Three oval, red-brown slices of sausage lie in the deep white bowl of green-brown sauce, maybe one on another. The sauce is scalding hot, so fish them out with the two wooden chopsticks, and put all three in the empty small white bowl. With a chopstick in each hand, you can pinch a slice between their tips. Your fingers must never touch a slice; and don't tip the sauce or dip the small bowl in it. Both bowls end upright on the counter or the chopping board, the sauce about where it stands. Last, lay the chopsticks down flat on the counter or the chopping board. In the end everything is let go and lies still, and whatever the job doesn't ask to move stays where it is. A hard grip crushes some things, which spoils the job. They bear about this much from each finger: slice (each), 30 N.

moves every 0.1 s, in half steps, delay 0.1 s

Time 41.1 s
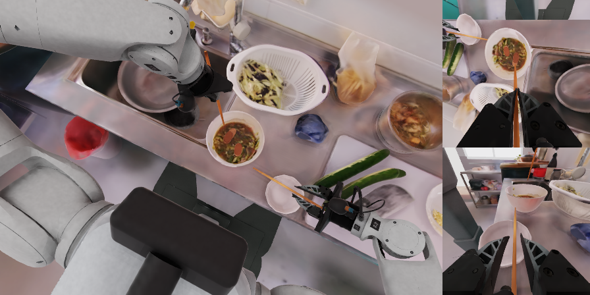C575 R550685265426550545552500586028e581612169 L495652321534594503410531531006e404553304

R490506506
R491504505
R491504505
R493504504
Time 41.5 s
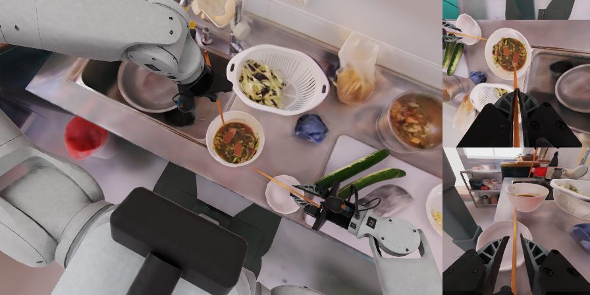C575 R549686266426550545551500586028e581613170 L495652321534594503410531531006e404553304

R495504503
R497506502
R497508502
R497508502
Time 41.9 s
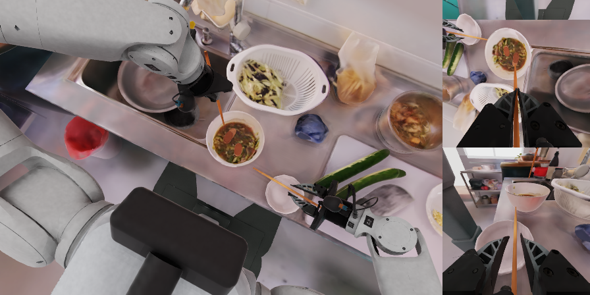C575 R548687266426550544551500586027e581614170 L495652321534594503410531531006e404553304

R498506501
R498506501
R499506503
R498506501
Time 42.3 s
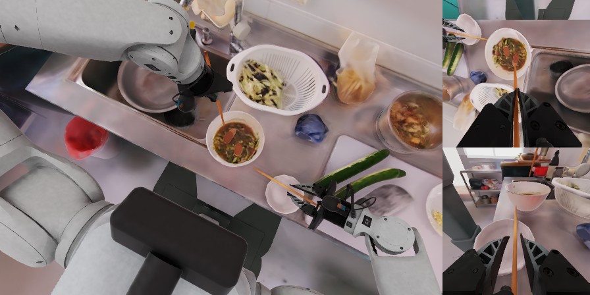C575 R548688266426550545551500586027e580615170 L495652321534594503410531531006e404553304

R498506501
R497506502
R497506502
R498506501
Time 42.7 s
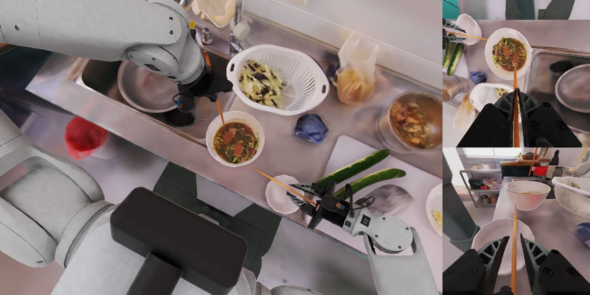C575 R548689266426550545551500586027e580616170 L495652321534594503410531531006e404553304

R497506499
hold
hold
hold
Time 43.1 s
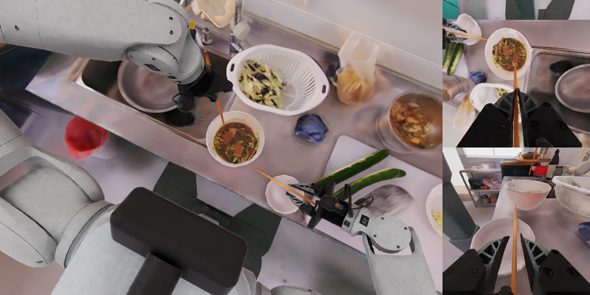C575 R547690266426550545551500586027e580617170 L495652321534594503410531531006e404553304

hold
R500500500500500500472
R500500500500500500472
R500500500500500500486
R500500500500500500494
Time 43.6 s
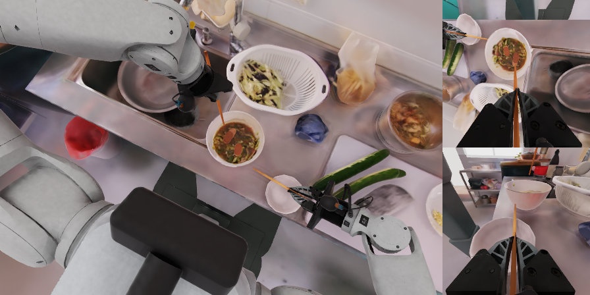C575 R547690266426550545551500586007e580617170 L495652321534594503410531531006e404553304

R500500500500500500494
R500500500500500500494
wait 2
R500490500
R500480500
R499458505501498497494
R496446509504494495494
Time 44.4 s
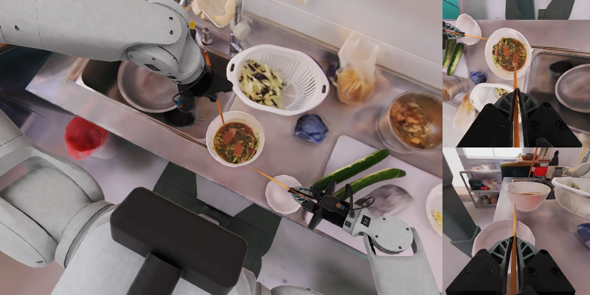C575 R547686267426550545552500586007e581614170 L495652321534594503410531531006e404553304

R487434522512484488494
R481432530517478481494
R477436537518474475494
R477444539520474474494
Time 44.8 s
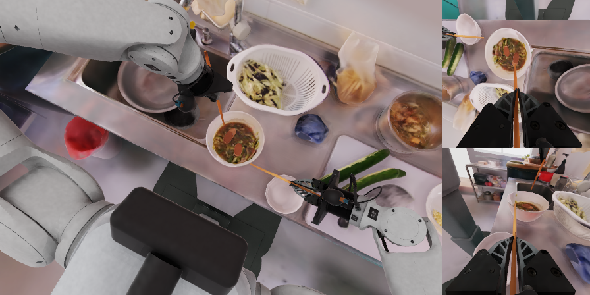C575 R544674272426555540539486591007e584609173 L495652321534594503410531531006e404553304

R475454540517472474494
R474460539514472473494e509532532
R476460542516472472494
R475454547521472476494
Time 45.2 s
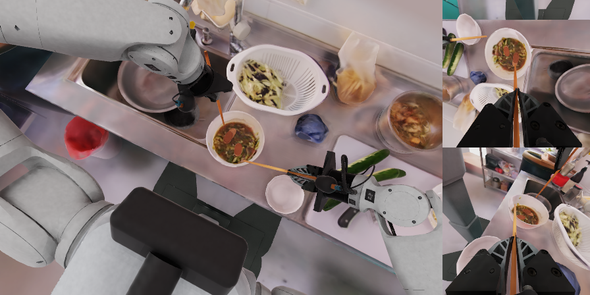C575 R541668278431564533519473594007e587609179 L495652321534594503410531531006e404553304

R477460544518472475494
R477462544515472475494
R476464542515472475494
R478464541516474476494e511512570
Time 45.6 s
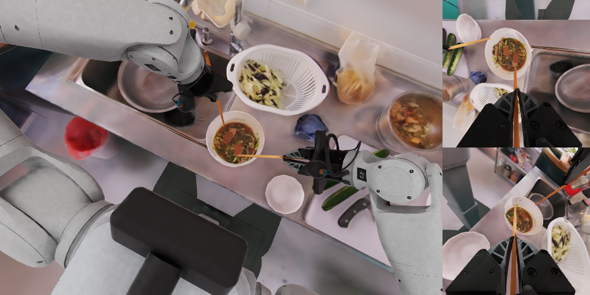C575 R537660287439575526491461592007e587622192 L495652321534594503410531531006e404553304

R479466540515474475494e514496571
R482468536514472473494
R477466537515472475494
R480468537514472473494
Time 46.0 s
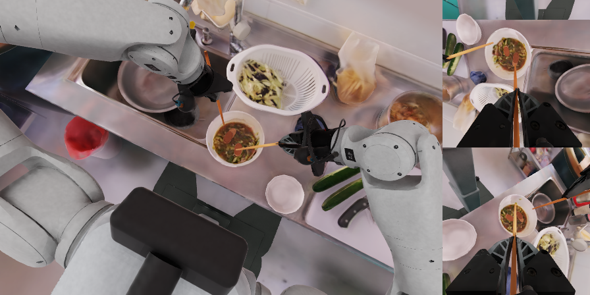C575 R533654295449583523467456583007e589623207 L495652321534594503410531531006e404553304

R480470537513472474494e508472577
R479470540513472474494e514452571
R488480530511480480494
R489488520508486486494
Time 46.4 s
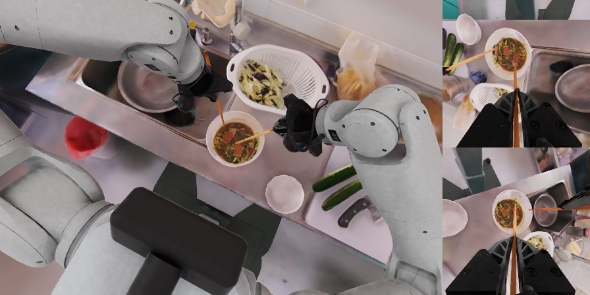C575 R529649302460589523445457571007e589619221 L495652321534594503410531531006e404553304

R493496516504490491494
R490496515504492491494e506466522
R494496513504492491494e508462518
R497496511504492491494
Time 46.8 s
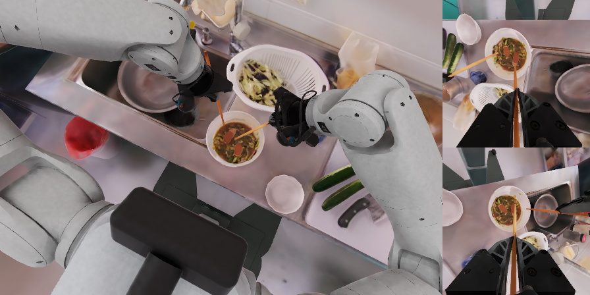C575 R528648305464590523438458567007e590616226 L495652321534594503410531531006e404553304

R498498508501496495494
R494500506501496497494e507470508
R497500506502496496494e508462505
R502498508503496494494
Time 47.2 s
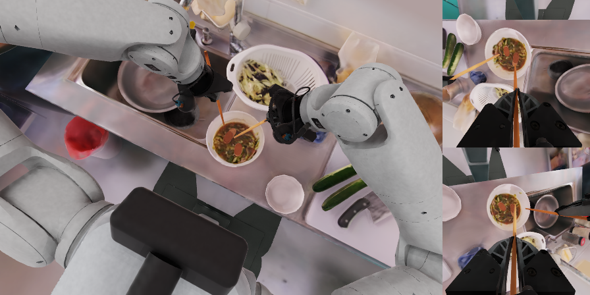C575 R526648306466591523434460563007e590611228 L495652321534594503410531531006e404553304

R500498507501496495494
R495500508
R497500506502498496494e506464506
R499500505502496496494e508454502
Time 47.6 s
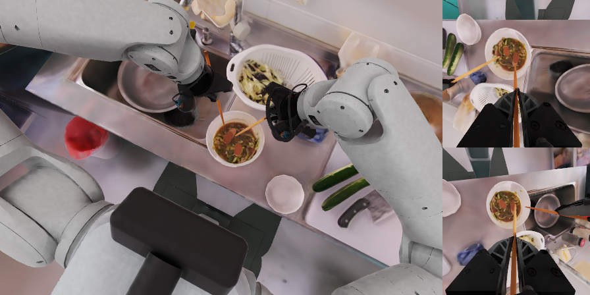C575 R525648308468592523432461561007e590607230 L495652321534594503410531531006e404553304

R504500502501498495494
R500500504501498497494
R496500505501498497494
R496500505501496497494e503468505
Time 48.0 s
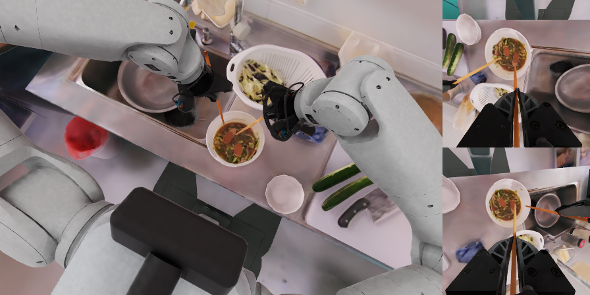C575 R526648309470592524429462560007e591602231 L495652321534594503410531531006e404553304

R498500504e504460502
R503498505502498496494
R500500504
R498500504501498497494
